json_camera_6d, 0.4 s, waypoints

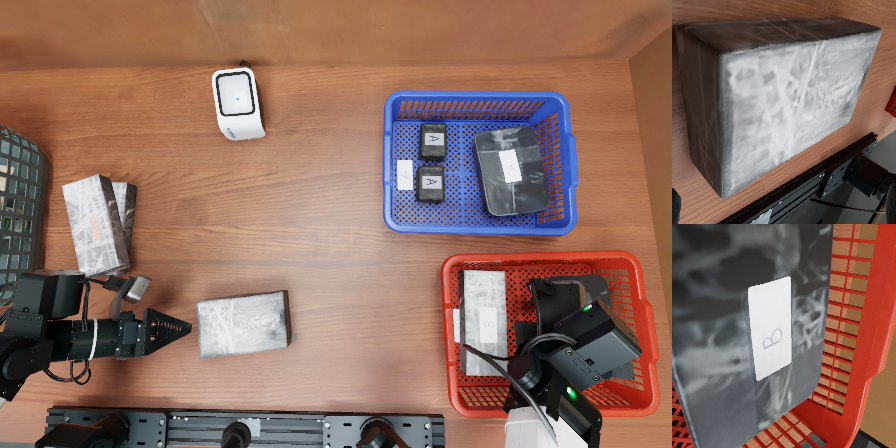R 394 191 548, 73 10 67, 68 -14 -72, 97. L -279 188 580, 74 13 66, 66 -32 -68, 86. Camera 699, -4 -13 -99
{"right": {"position": [0.394, 0.191, 0.548], "rotation": [-0.020, -0.985, 0.173, 0.680, -0.141, -0.720], "gripper": 0.097}, "left": {"position": [-0.279, 0.188, 0.580], "rotation": [-0.121, -0.937, 0.328, 0.659, -0.323, -0.680], "gripper": 0.086}}

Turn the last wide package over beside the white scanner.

{"right": {"position": [0.324, 0.174, 0.513], "rotation": [-0.016, -0.985, 0.175, 0.821, -0.113, -0.560], "gripper": 0.082}, "left": {"position": [-0.279, 0.188, 0.580], "rotation": [-0.120, -0.934, 0.336, 0.659, -0.328, -0.677], "gripper": 0.086}}
